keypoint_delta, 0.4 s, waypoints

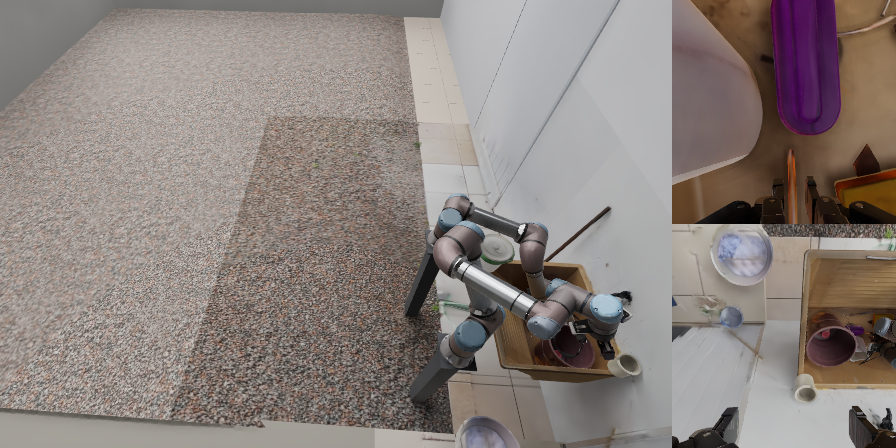R 926 1207 398, 46 89 -3, 7 0 100, 88. L 1318 2058 870, 7 100 -1, -98 7 19, 20. Camera 2095, 0 80 61, 100 0 0

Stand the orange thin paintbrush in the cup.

L503525499495501500504500498
